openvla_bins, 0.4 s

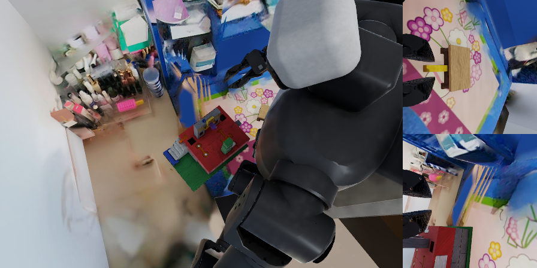R 99 -191 976, -74 46 49, 50 87 -6, 19. L 263 -11 1014, 27 -53 81, 94 31 -11, 25. Camera 1000, 0 -34 -94

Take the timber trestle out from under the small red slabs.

done
